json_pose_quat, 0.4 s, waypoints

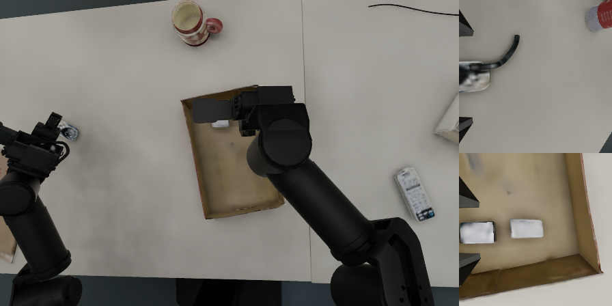R 515 -151 87, -1 24 -97, 100 3 -1, 52. L 499 424 71, 34 51 -79, 84 -55 0, 84. Camera 447 -197 739, -3 13 -99, -2 -99 -13
{"right": {"position": [0.515, -0.151, 0.087], "rotation": [0.088, -0.690, -0.714, -0.081], "gripper": 0.052}, "left": {"position": [0.499, 0.424, 0.071], "rotation": [0.153, -0.833, -0.449, -0.286], "gripper": 0.084}}

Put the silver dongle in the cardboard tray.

{"right": {"position": [0.516, -0.150, 0.114], "rotation": [0.085, -0.689, -0.714, -0.084], "gripper": 0.075}, "left": {"gripper": 0.085}}
